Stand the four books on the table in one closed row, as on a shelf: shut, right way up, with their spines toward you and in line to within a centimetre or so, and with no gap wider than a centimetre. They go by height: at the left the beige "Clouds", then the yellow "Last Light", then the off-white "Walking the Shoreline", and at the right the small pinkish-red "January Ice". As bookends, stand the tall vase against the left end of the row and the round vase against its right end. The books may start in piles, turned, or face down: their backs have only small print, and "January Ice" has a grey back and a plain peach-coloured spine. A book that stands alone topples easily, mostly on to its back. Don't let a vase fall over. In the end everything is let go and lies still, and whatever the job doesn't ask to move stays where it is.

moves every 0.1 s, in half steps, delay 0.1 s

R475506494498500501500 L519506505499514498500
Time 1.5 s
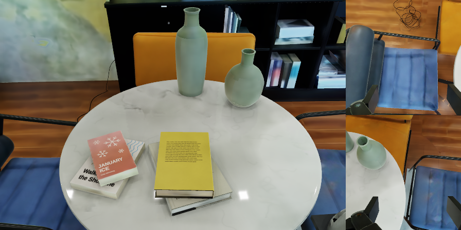C537 R610550425497588548600500507088 L345552415501588548600497504087

R452512489494498502500 L540512510497528500500
R409524476490496503500 L575522519497552500495
R386530469487494502500 L590528522497564500495
R365532457488494501494 L606532527499576496492
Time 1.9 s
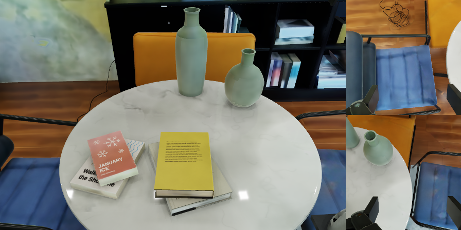C537 R600553422495589544600501508088 L353555417511589545599496484085

R364534453490494500494 L608534526499578496500
R365534444492496499492 L612534528502578493493
R365536442493496498500 L611534527505578494500
R369534433495494496500 L613534527507578492493
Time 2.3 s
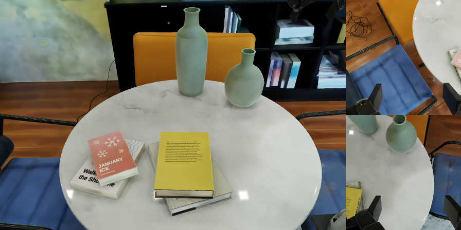C537 R576559413494592538599502511081 L373561421533588535580494440077

R370534431496494495500 L613534527508578491500
R375534424498494494500 L616536527509576488494
R375536421501494494500 L616536527511576484500
R380534415505492496493 L613534527511572484493
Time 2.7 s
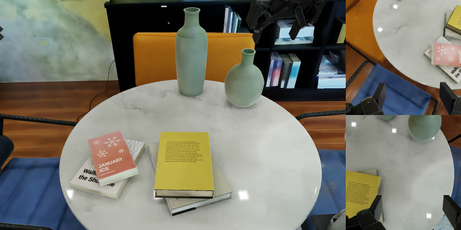C537 R552565400495593536599500515080 L393567426552584518542494409071

R381536412506492498493 L609532528512570483500
R387534407507492500492 L586524520510552487495
R389536406509492498500 L564520514509540488500
R394534400510492500500 L530508507504518495500
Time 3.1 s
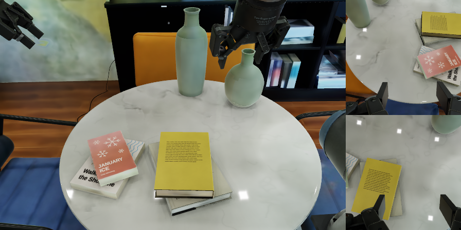C537 R531571385494592539598498520073 L411573430563578501503498400065

R396536396511490502500 L514504505502508499500
R406532396512490506495
R411532399512490506495
R434524422509492506495
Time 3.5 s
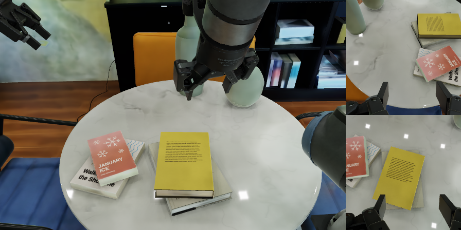C537 R513577366490589545597498525069 L414573431564577498498500400064

R454518442506494505500
R478508471502496503500
R490504487
hold
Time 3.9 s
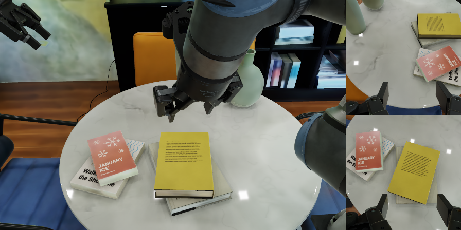C537 R506580357486587548596500529067 L414573431564577498498500400064

hold
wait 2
R497524490498504501500 L520500517501496502500
R497548480497508500500 L541500531502492503500
R495590464494514499500 L580500560504484505500
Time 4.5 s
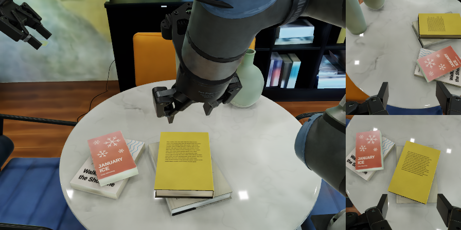C537 R505582356486587548596500528067 L416573432563577500499500400064

R494612452494518499500 L601498574505480504500
R493634445493522500500 L622498588506476501500
R494638442493524500500 L623498590506476498500
R494642442493526498500 L624498591505476494506
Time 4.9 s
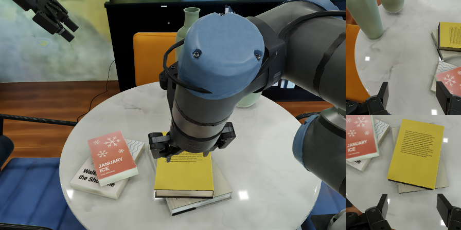C537 R504602348492589545599501516067 L434573446561578510512504401064

R492640440493526498500 L624498591506476491506
R493640448496524498500 L624498591506478488507
R495640454497522500500 L624498591506478485500
R499624498499514498500 L624500591504480479500
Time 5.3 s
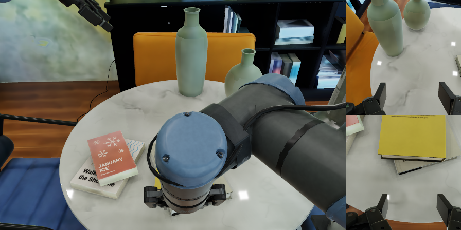C537 R503627338499590543600500500067 L456573462564574522526506404070

R503608538499508498500 L624500591503480478500
R504562582 L626500593501484474500
R506532594 L626500590499486473500
R505504586 L610532575499490478505
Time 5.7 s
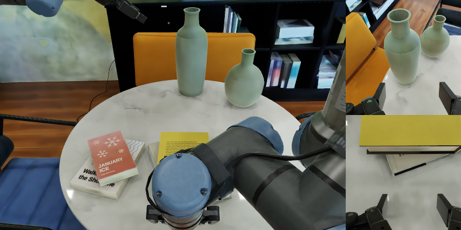C537 R503644345502591542600500495067 L479572478570564532538504408071

R505502569 L596562557499494486505
R502500536 L588562546501498494505
R502500516 L589540545
L578516536
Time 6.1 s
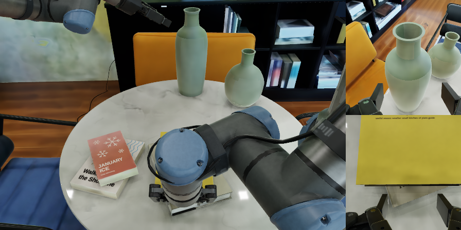C537 R503644356502591542600500495067 L496580489574557534542500409076

L563510530
L535504516
L514504509
L500504500
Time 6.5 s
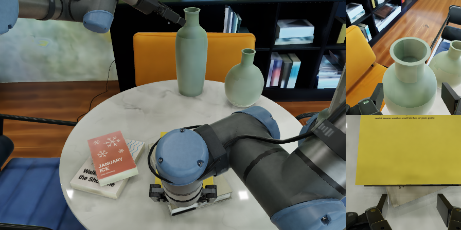C537 R503644356502591542600500495067 L507581494575557534542500409076

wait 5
R501504514 L514500509
R500510530 L529496515
R501508547 L544494522
R501506552 L546496521
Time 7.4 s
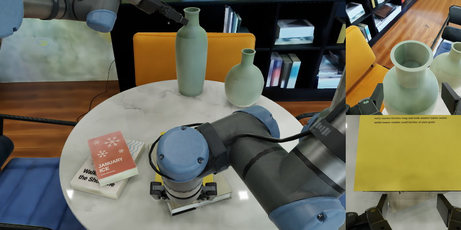C537 R504645359502591542600500496067 L510581495574557534542500409076

R504500555 L543500520
R502502556 L539500518
R504500558 L524500509
R504502558 L511500504
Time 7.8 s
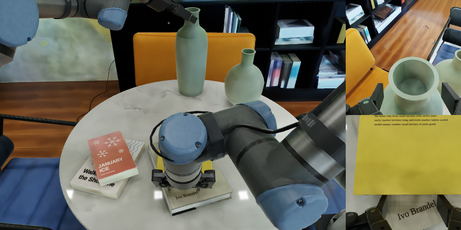C537 R504645368502591542600500496067 L517581499574557534542500409076

R503500553
R502502549
R500502530
R501500514
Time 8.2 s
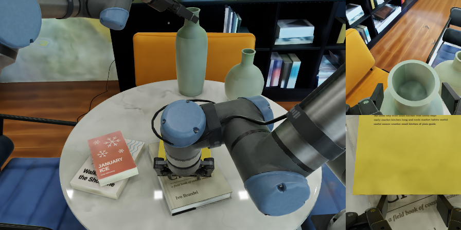C537 R505645377502591542600500495067 L517581499574557534542500409076

R498500501
hold
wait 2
L500498500500500500460
L500498500500500500460
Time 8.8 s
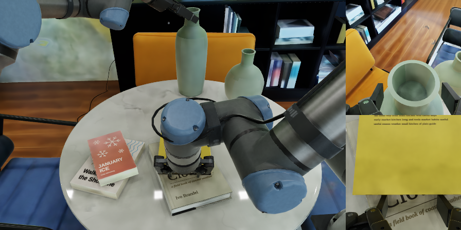C537 R505645378502591542600500495067 L517581499574557534542500409076

L500500500500500500460
L500500500498500501460
L500500500500500500460
L500500500500500500460
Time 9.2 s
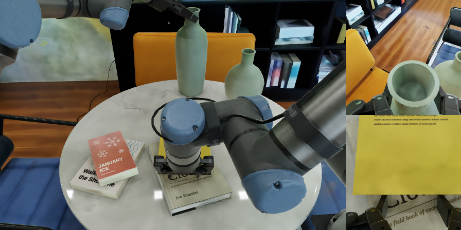C537 R504645378502591542600500495067 L517581499574558534542500409054

L502500499500500500460
hold
hold
hold
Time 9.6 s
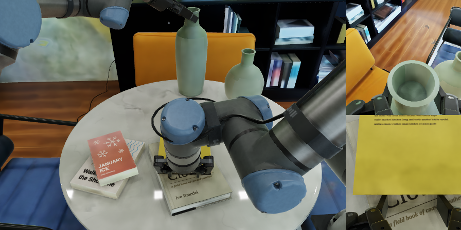C537 R504645378502591542600500495067 L517581499574558534542500409054

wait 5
R497488480 L488492497
R491476459500498500500 L474484495
R453468435500482500495 L450484490
R417472430498468501495 L433486491
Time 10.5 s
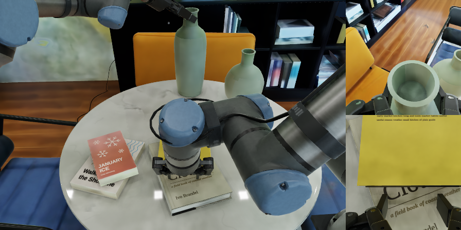C537 R503643374502591542600500496067 L515581498574558533541499409054

R386474423500456500491 L426488488
R381474422500454500500 L424488490
R379482426500454500492 L426488488
R379490433500454500495 L426490488
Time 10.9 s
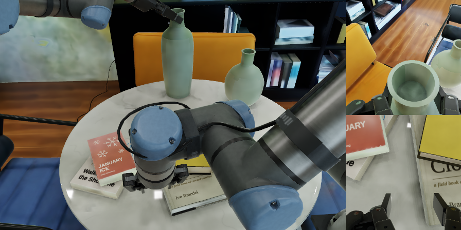C537 R484638360491591541598500522058 L503581496574559533542499409054

R411526482500470500495 L426488488
R441556528502484499500 L426490488
R467554575 L426488488
R466528584 L428490487
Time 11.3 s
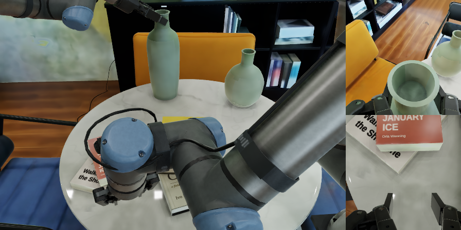C537 R469643359484591539592500538053 L490581494574558533542499409054

R470502576 L447494493
R475502559 L466502495
R487502530 L487500500
R494502512 L493498500
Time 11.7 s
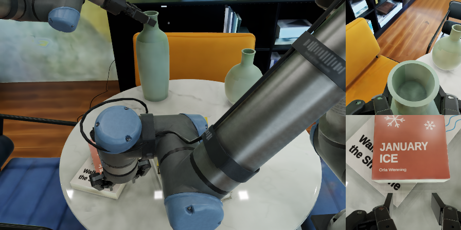C537 R463644371484591539592499538053 L482581492574558533541499409054

L496498501
L496498501
L496498501
L497498502
L497498502
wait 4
L500498500500500500514
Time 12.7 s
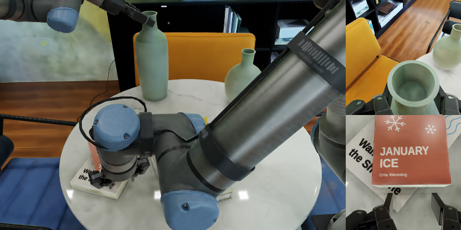C537 R463645372484591539592500538053 L481581492574558534542500409054

L500498500500500500509
L500498500502500499509
L500500500502500499505
hold
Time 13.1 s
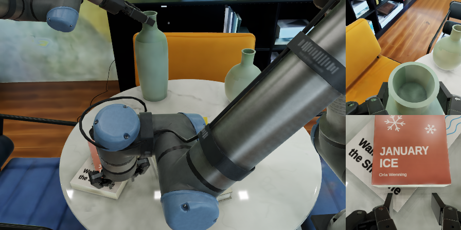C537 R463645372484591539592499538053 L481580492574557534542500409063

L502504499
L502504499
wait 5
L500502500498500501515
L500500500498500501515
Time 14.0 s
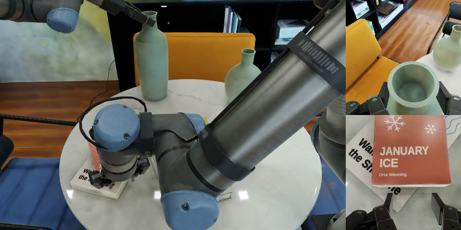C537 R463645372484591539592499538053 L481581492574557534542500409063

L500500500500500500514
hold
hold
hold
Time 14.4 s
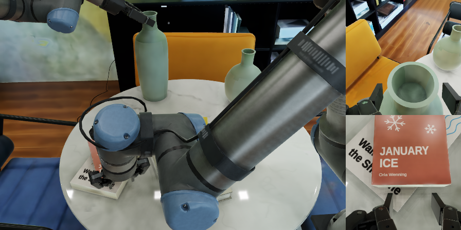C537 R463645372484591539592499538053 L481580492574557534542500409078

hold
hold
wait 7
L481486492
L462472483
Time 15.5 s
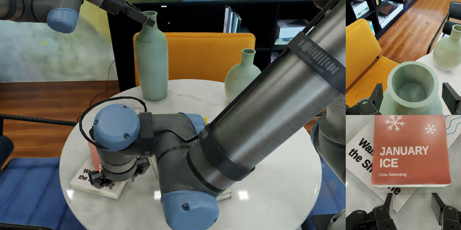C537 R463645372484591539592499538053 L481580492574557534542500409078

L438454472
L431446465
R494500512 L413468458488500501500
R487502522 L404494453475500504500
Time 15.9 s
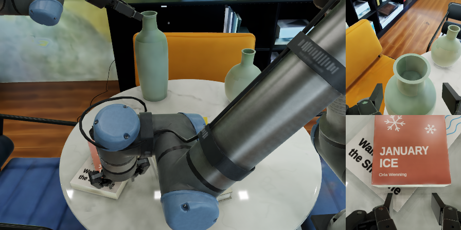C537 R463645372484591539592499538053 L470573487574558534542500409078

R481500537 L397544453457498503494
R479500541 L398572452448498501494
R481498547 L399594453442496496490
R479498549 L399594453444496492500
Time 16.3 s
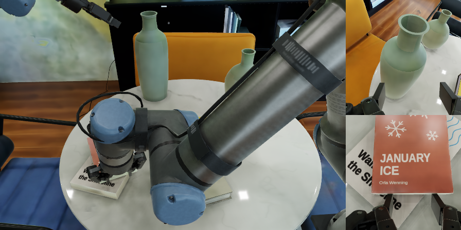C537 R460645378485591539592499539053 L452581479573566518543477413072

R481498545 L399594453444494485492
R481498542 L401596455444494482500
R492492503498504501500 L401594455445492477493
R500486467497508502500 L401594455448490474500
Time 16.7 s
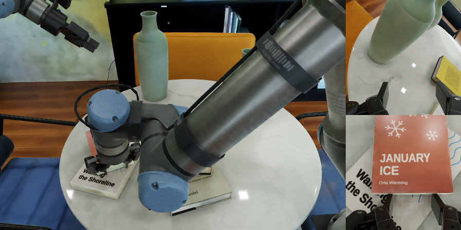C537 R457645385485591539592499538053 L434598471579562498542445428064

R480486417490530503510 L399596456449486469493
R453492395484548502510 L402594457450484467500
R427494377483564500519 L400594458452480463492
R427500374486566498510 L402592457454478462500
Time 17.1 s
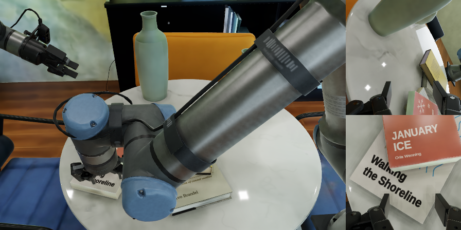C537 R453643371491593535598502519063 L416615463589543489534418454056

R427502374490570497518 L400592458455474461492
R429506376493572498510 L401592459457474460500
R459538443498548497511 L405588461463472461493
R490566510499526498500 L412582464465472461500
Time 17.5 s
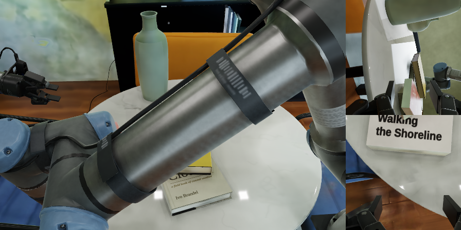C537 R440644349507595530597500476081 L398631456598518495517403482048

R521560574 L434562472474478472500
R525528589 L450546480481484479500
R524504582 L478522491491492492500
R518496567 L491510494496496495500
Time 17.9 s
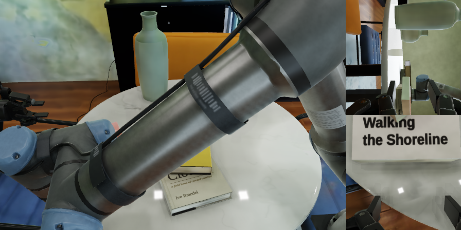C537 R443653359510595529595499470083 L386642452600501506501400498045

R508494534
R502494516
R497496502
R498496501
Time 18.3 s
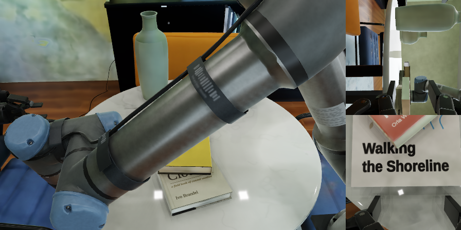C537 R444653365510595529595499470083 L385642451600500507500400499045

R498496501
hold
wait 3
R506504515
R512508529500498500500
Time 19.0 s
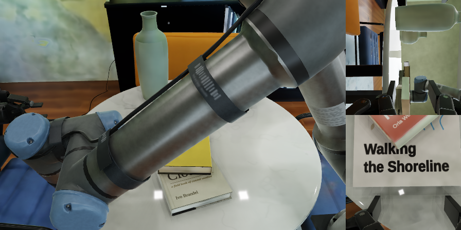C537 R444653366510595529595500470083 L386642451600500507500400499045

R529508548500484500500
R542504556500470500500
R554500567500460500500
R550500570500460500500
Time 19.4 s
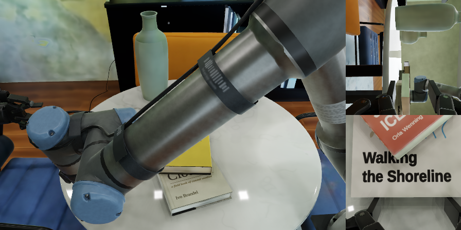C537 R450654374506595530598500481083 L386642451600500507500400499045

R544500575500460500500
R540500575500458500500
R535500579500458500500
R530500580500458500500
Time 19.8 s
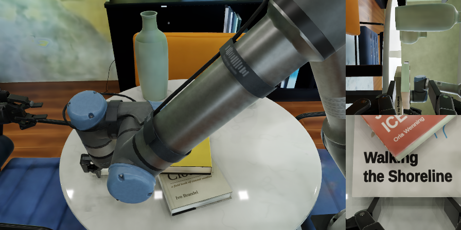C537 R457654387498595530600500507083 L386642451600500507500400499045

R526500583500460500500
R520500583500460500500
R514500585500460500500
R510502586502458499500
